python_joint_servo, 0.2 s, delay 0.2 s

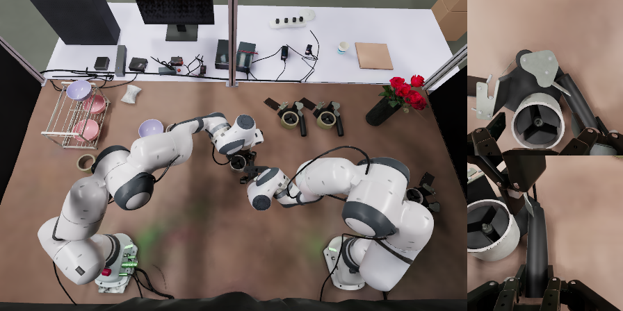R joints 47 26 6 -130 -89 151 134, 363 -104 23, 56 1 -83, 2 -100 0, 32. L joints -41 46 -16 -80 14 125 -32, 451 -44 78, 0 0 -100, -46 -89 0, 88. Camera 3 3 1182, 38 -1 -92, 1 -100 1
right.servo_j([0.829, 0.458, 0.108, -2.271, -1.556, 2.639, 2.344])
right.gripper.move(0.032)
left.servo_j([-0.712, 0.811, -0.275, -1.403, 0.249, 2.188, -0.564])
left.gripper.move(0.088)

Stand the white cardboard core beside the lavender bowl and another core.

right.gripper.move(0.000)
left.servo_j([-0.714, 0.821, -0.274, -1.385, 0.252, 2.176, -0.566])
